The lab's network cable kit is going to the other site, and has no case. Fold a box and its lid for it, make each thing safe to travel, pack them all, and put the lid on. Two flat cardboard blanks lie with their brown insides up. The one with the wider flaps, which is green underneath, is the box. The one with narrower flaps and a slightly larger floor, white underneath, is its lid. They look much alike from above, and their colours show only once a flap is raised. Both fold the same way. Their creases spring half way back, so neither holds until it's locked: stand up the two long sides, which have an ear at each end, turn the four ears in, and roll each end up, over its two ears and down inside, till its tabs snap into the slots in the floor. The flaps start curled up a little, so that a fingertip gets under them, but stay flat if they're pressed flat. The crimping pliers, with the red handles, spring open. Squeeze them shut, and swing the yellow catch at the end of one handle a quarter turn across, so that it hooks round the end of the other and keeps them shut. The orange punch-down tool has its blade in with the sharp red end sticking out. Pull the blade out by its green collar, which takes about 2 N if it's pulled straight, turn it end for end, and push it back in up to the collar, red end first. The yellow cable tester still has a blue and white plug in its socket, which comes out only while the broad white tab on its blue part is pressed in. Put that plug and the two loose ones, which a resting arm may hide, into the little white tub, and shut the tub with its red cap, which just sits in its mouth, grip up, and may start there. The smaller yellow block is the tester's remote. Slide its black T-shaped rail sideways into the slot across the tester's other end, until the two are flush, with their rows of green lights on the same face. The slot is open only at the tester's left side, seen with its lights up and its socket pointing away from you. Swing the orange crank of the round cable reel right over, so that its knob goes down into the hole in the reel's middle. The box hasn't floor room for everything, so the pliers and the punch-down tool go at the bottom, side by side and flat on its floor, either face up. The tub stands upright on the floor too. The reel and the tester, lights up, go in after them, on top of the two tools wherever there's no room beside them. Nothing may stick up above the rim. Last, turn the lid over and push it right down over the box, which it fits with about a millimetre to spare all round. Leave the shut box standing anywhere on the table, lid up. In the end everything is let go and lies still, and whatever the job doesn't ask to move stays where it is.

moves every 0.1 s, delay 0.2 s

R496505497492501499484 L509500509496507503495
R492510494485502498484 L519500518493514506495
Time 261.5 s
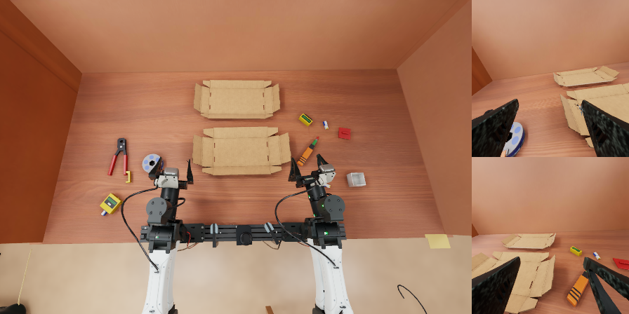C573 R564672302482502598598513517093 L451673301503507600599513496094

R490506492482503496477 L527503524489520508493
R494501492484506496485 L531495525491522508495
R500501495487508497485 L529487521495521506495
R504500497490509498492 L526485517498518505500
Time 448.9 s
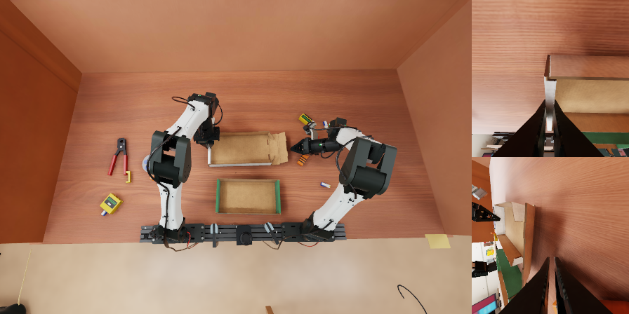C573 R564716325427567513568572515008 L474714324501596473600500505009

R468490488493503497508
R473490488493504494512
R473490488493505493508
R472494487492505492511
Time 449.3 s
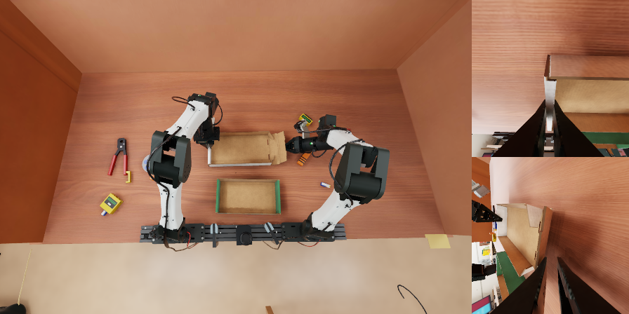C573 R555712325429569514570569518017 L474714324501596473600500505009

R472499487492505492508
R472504487492505492508
R473507486492505491505
R477511486493506490500
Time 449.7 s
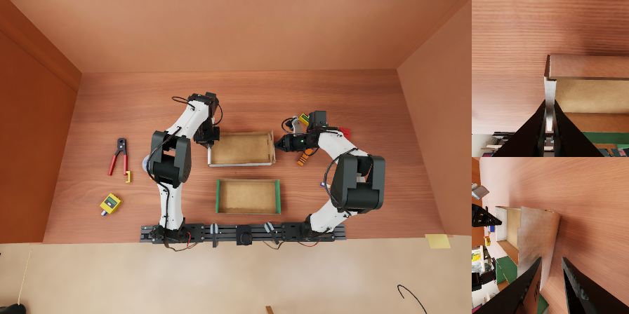C573 R545708326437576517578561516031 L474714324501596473600500505009

R480513486493506488500
R486513490494507483500
R492511495496508479500
R497512497497508478500
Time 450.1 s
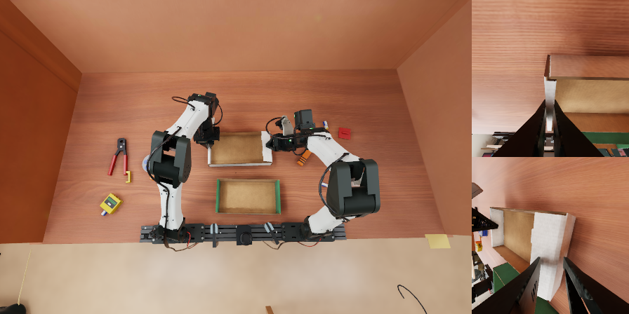C573 R539708325445581518583554514034 L474714324501596473600500505009

R499514496497507480500
R500517493496507481500
R501520491494506482500
R503522491494507479491
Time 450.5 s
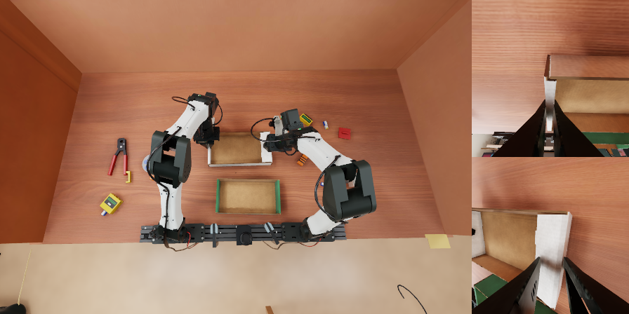C573 R537710326464591521593535509034 L474714324501596473600501505009

R506524491495507476491
R507526490495506477489
R507527489495506480493
R507526489495505485492
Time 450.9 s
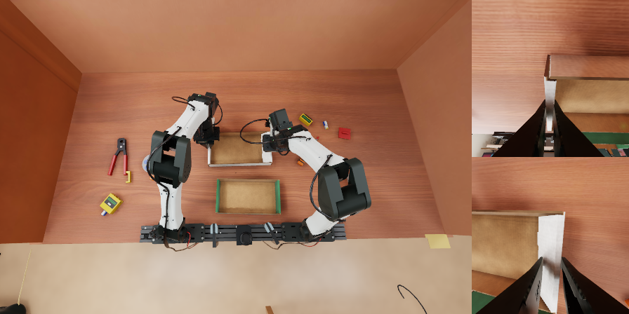C573 R538712326487597523599512504024 L474714324501596473600501505009

R508524488495504488494
R505514493497503493500
R501507496499502497500
R501507496499502498500
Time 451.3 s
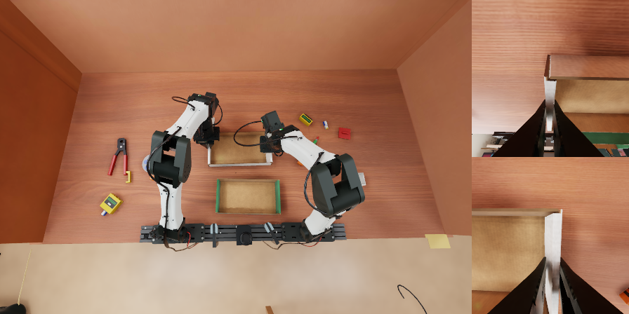C573 R539714326496597523600503501017 L474714324501596473600501505009

R501507495499502498500
R501507495499501498500
R501507495498501498500
R501507495498501498500
R501507495499501498500
R501507495499501498500
R501507495498501498500
R501507495498501498500
R501507495499501498500
R501507495498501498500
R501507495498501498500
R501507495498501498500
R505510493497501497483
R509513490496501496483
R508515489495501497492
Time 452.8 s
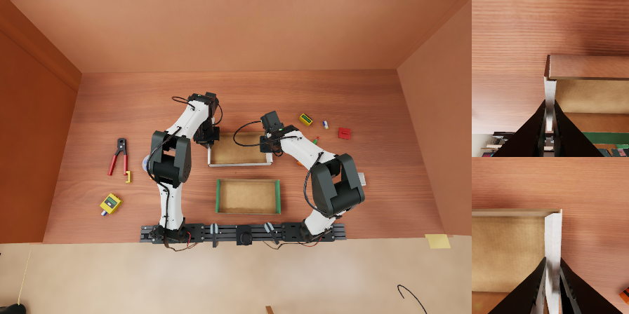C573 R540714326498597523600502501012 L474714324501596473600501505009

R509515488495502497492
R508515487495502498492
R507515487495502498492
R503511491496502499492
R499507494498502500492
R499507494
R501507495
R501507495
R501507495
R501507495
R501507495
R501507495
R501507495
R501507495
R501507495
R501507495
R501507495
R501507495
R501507495498502500514 L500500500
R501507495 L499500500
R501506495498501500513 L499499500
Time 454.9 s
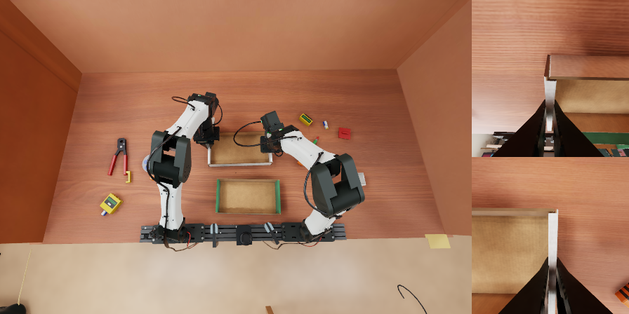C573 R540714326499597524600501501009 L474714324501596473600501505009

R501502496
R501501497499497499500
R501501497499497499500
R501501497499496499500
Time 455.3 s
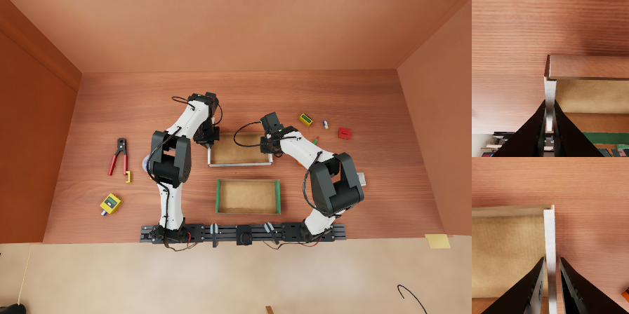C573 R540716326499597523600501497022 L474714324501596473600501505009

R501501497499496499500
R501486495500496499500
R501471493500496499500
R500456493501496499500
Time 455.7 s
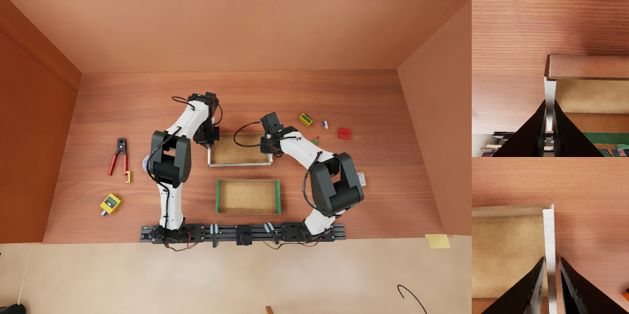C573 R541716325499597523600501496022 L474714324501596473600501505009

R496457503506496501500
R501453506507496502500
R510454500505496501500
R513452499504495501500
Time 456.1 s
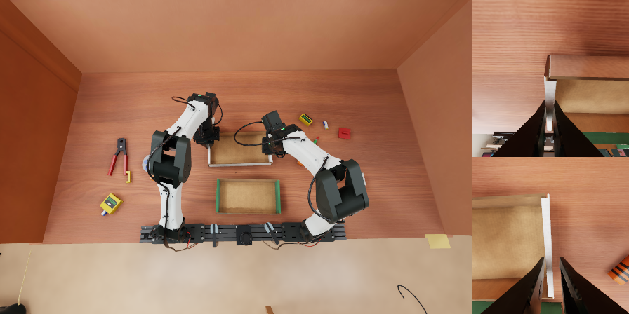C573 R542709322500598519600500496023 L474714324501596473600501505009

R520457496505493501500
R527465490505491501500
R533473481503490500500
R527482479501489500500
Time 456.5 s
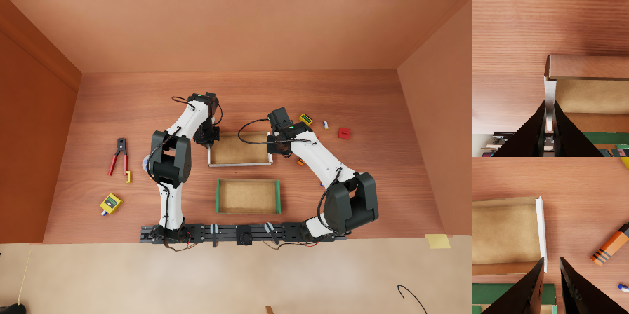C573 R546699319500598521600501496023 L474714324501596473600501505009

R522486478502487500507 L499493502504501500493
R520486476503485500507 L499487505508502500493
R522483473505483500507 L499481507512503500493
R522481474506482500500 L498475510515504500493
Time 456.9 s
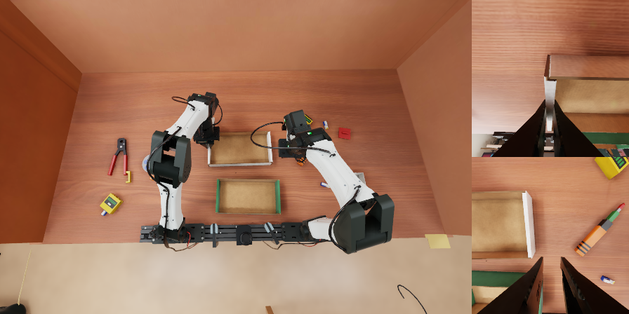C573 R555694314498597523600502500027 L474714324501596473600501505009

R523481470506480499509 L499472515518505500493
R524482468507479499507 L498469520521505500493
R525482466508478500500 L497467520522505500493
R516486476506481499500 L496471513516505501493
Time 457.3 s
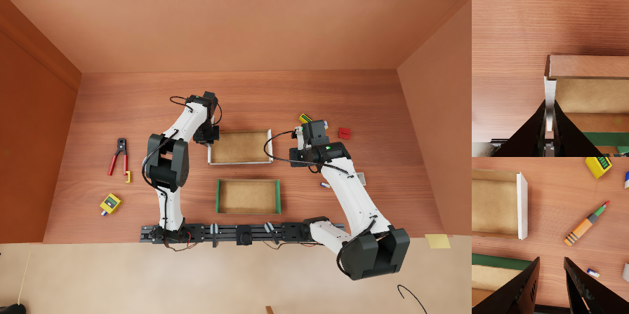C573 R564688304495596529599502512038 L475712328503599486600498504009

R505489490505484499500 L494470516518505501493
R499491501503488498500 L493468521522505500493
R500493501502492498500 L494463529527505500492
R500493501502493498500 L493463528527505500492
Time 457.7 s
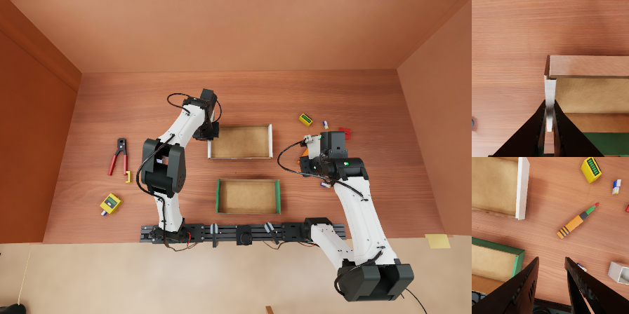C573 R568685300492594534598501521038 L475709333503600500600497502009

R500493501502494499500 L492463524526505501493
R500493501502494499500 L491462524526504501492
R500493501502494499500 L489461524526504501492
R500493501502495499500 L489460523526504500493
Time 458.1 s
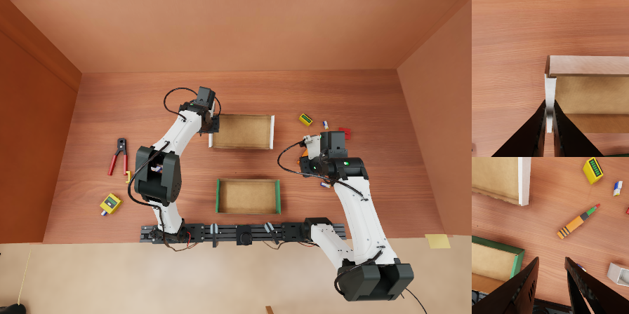C573 R568685300491594533597501523038 L476705345507596528600494496009

R500493501502495499500 L490460523526504500493
R500493501502495499500 L491460523526504500493
R500493501502495499500 L493466523524505499493
R500493501502494499500 L494472522523505499493
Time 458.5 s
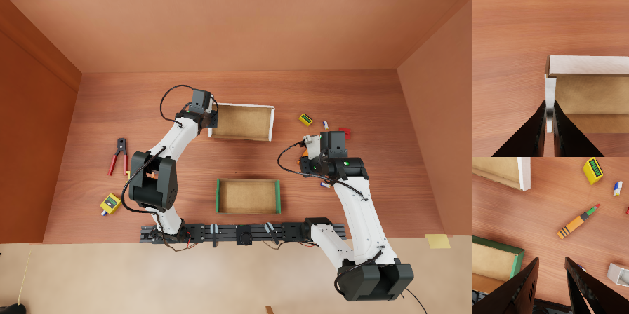C573 R568685300491594533597501523038 L476700357511583555599494490009

R500493501502494499500 L494477523523505500493
R500493501502495499500 L496481523522505500493
R500493501502495499500 L496485523521505500493
R500493501502495499500 L495492523520505500493
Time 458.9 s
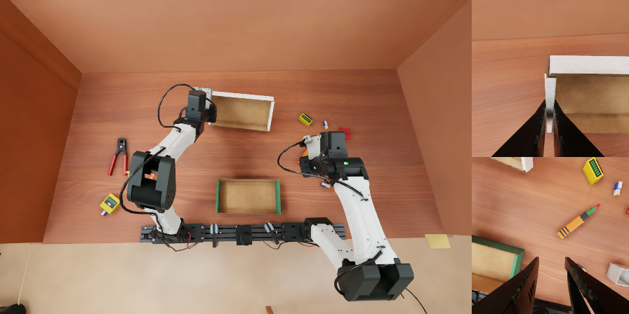C573 R568685300491594533597501523038 L475695367514566573599494486009

R500493501502495499500 L495495523519505500493
R500493501502495499500 L495494524519505501493
R500493501502495499500 L496492521517504501493
R500493501502495499500 L497490519514504501493
